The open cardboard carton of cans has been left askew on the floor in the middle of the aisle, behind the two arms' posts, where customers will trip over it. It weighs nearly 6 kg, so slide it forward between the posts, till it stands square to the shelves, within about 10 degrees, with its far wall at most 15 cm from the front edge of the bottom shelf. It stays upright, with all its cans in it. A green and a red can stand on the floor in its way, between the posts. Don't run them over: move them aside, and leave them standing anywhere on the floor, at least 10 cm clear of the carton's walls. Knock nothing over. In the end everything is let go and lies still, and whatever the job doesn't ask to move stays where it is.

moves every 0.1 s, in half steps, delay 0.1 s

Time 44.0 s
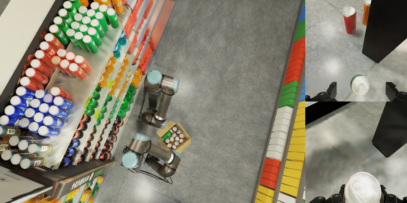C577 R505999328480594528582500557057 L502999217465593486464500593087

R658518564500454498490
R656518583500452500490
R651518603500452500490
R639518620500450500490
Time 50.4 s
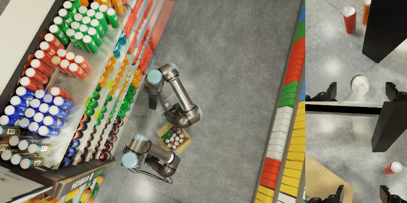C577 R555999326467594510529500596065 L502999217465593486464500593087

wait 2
R507510480500506498500
R528528423494526491500
R549548341489550482500
R560560259484574475500
R547550291486564479500
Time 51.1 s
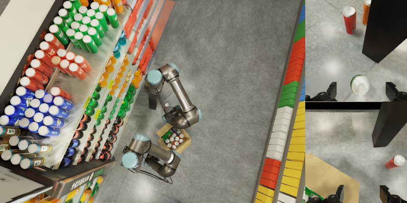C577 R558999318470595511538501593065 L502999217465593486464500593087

R535542250486574475500
R518530246486572477500
R508520300489556482500
R499512331492546485500
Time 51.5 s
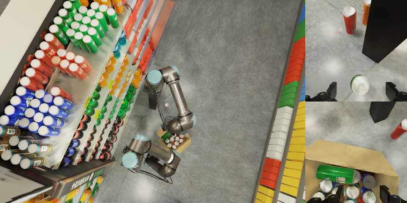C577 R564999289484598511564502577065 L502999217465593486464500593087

R496506394496530491500
R495504437497518495500
R496504468499510496500
R497504486
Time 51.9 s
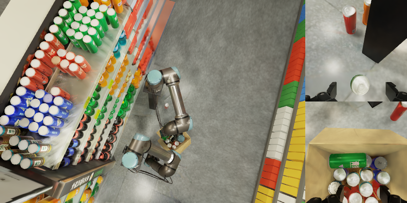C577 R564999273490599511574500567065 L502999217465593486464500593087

R499504494
hold
hold
hold
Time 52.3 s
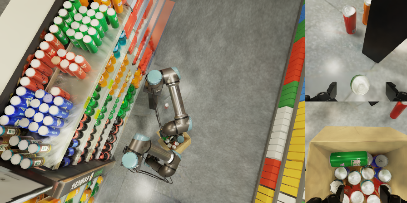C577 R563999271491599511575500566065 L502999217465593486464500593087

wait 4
R500504500
R501522496
R501548487
R501580481
R502608477
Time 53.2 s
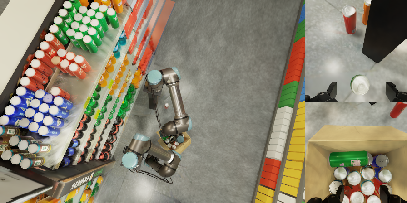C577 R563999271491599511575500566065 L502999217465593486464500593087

R500630475
R499646478
R496652484
R492652494498498500500
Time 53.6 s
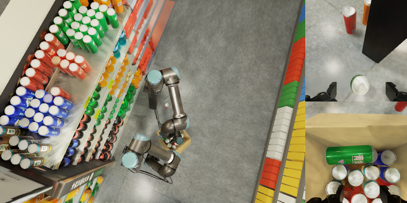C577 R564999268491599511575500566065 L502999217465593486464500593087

R491644504
R487630514
R486612520
R485592524
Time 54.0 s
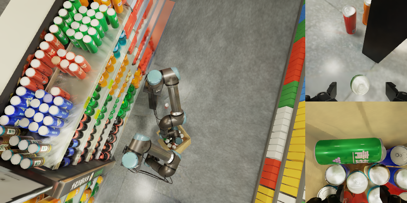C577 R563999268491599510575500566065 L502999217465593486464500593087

R487572524
R490550519
R493532512
R496518507
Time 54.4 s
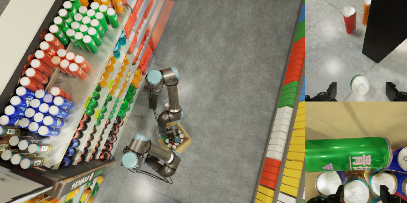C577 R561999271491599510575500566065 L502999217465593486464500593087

R497508503
hold
hold
hold
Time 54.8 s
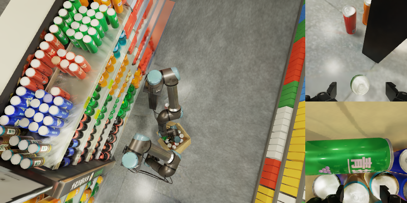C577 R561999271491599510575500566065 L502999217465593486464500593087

hold
R491498506
R481498513502498500500
R476498518
R477494514
R479494514
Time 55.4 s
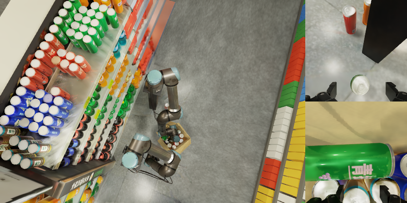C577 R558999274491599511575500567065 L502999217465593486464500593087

R481494513
R483494513498498500500
R481494513498494500500
R481494513498492500500
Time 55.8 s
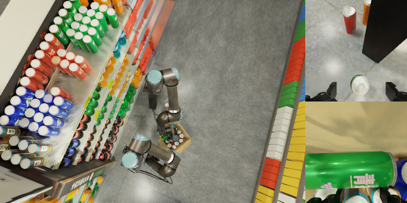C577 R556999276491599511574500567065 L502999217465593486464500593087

R475494516500490500500
R468496522500486500500
R463498532502486501500
R457498535502484501500
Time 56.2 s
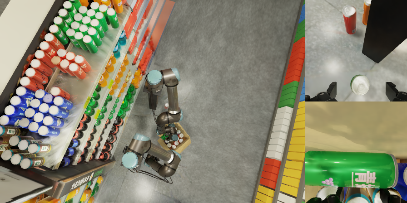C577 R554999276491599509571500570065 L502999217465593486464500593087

R457498535502484501500
R464498530500486502500
R464498530500486502500
R462498528500486502500
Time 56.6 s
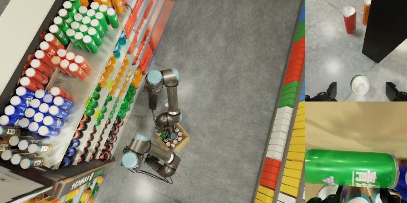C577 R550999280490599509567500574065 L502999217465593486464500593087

R458498529502484501500
R456498531502484500500
R454498532502484500500
R463498526502486500500
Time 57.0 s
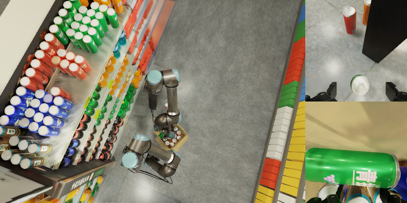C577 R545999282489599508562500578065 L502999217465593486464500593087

R463498526500486502500
R461498524500486502500
R457496525500486502500
R455496526500484502500
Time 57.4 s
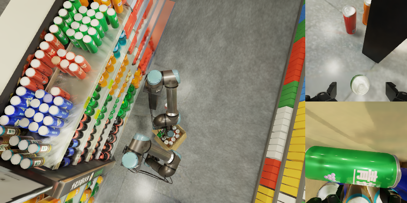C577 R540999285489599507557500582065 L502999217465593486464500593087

R453496526502484501500
R462498520502486501500
R460498520502486500500
R459498518500486500500
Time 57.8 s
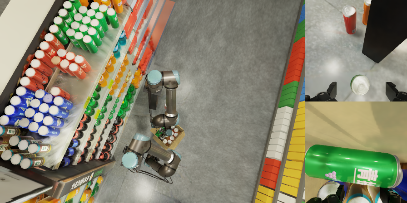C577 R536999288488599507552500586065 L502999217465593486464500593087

R455496519500486500500
R454496522500484502500
R454498524500484502500
R460498522502486501500
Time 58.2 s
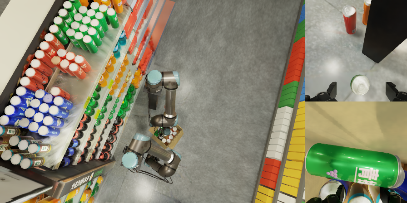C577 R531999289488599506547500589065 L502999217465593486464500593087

R462500522502488501500
R464500519502490501500
R466500519502490501500
R467500516500492502500
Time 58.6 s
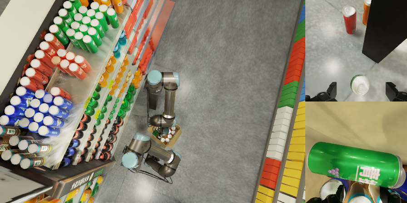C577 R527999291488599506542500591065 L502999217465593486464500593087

R469500516500492500500
R471500515500494500500
R475500514500494500500
R477500514
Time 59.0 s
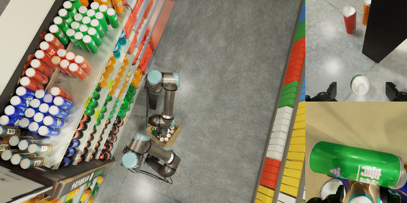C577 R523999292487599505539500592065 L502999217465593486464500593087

R479502514502494501500
R481502513
R483502513
R484502510502496501500
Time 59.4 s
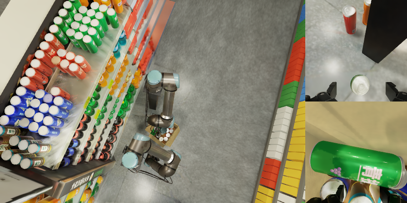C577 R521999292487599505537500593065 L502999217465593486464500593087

R486502510
R488502509
R488500509
R490500509
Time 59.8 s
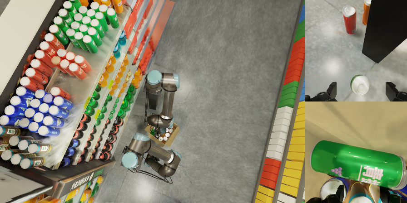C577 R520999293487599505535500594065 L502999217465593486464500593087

R490500509
R490500509
R490500511
R490500511
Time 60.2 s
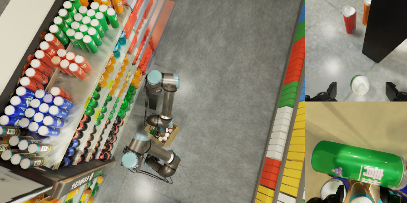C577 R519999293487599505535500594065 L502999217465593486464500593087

R490500511
R490500511
R490500511
R490500511
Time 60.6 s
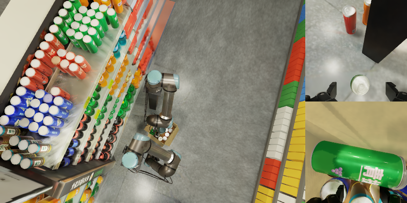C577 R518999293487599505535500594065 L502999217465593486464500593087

R490500511
R492500508
R494500508
R496502507
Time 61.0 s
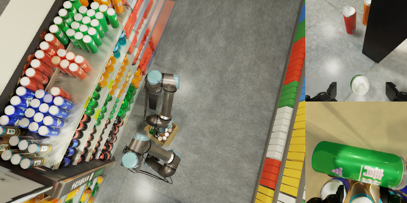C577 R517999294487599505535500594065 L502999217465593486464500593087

R498502507
R500500500
hold
R502500500
R503500497
R505500497
R503500497
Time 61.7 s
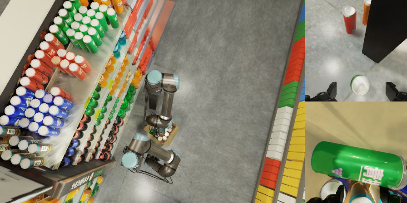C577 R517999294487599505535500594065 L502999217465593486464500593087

R503498497
R503498495
R501498498
R501498498
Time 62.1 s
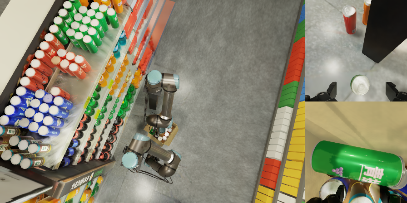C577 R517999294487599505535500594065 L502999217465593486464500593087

R501498496
R501498496
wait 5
R505508511498498499500
R511514520
R512518524
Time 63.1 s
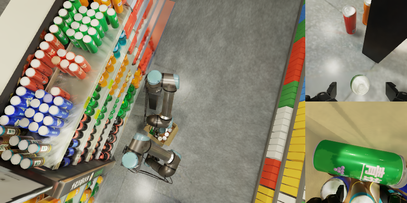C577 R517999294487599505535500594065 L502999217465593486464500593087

R508516523
R500510518
R494506516
R487502514
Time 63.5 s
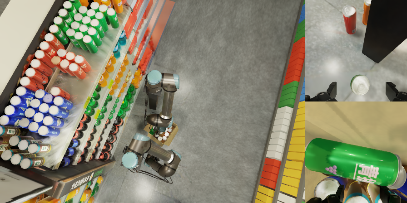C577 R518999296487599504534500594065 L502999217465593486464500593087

R479502515
R474500519
R465500525
R460500529
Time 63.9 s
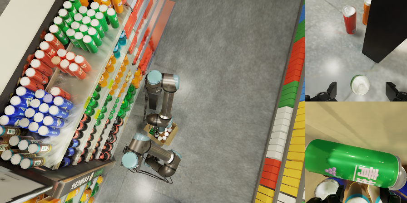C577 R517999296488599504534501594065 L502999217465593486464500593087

R456500529
R454500530
R452498530
R452498530
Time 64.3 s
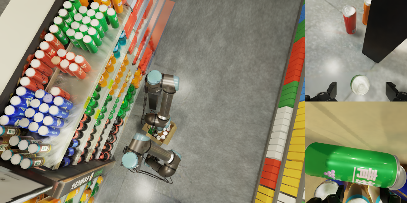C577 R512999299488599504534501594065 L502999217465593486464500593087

R452498530
R459500527
R459500525
R458500523
